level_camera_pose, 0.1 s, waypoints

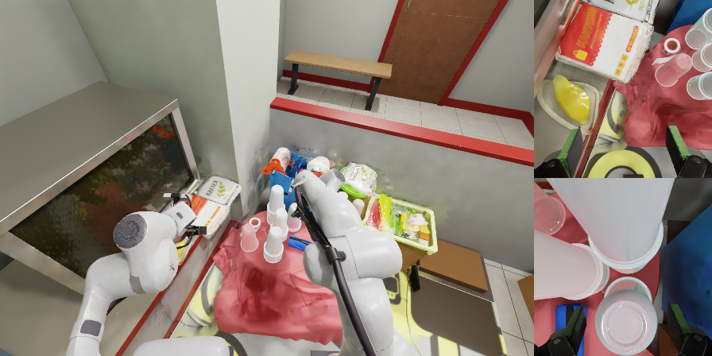R 148 958 688, -45 88 14, 29 0 96, 88. L -267 707 412, 3 86 51, 100 -2 -1, 88. Camera 1111, 1 73 69, 100 -1 0
R537740422455588514529500596088 L433677353503586551600498499088

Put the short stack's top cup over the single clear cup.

R537740422455588514529500596060
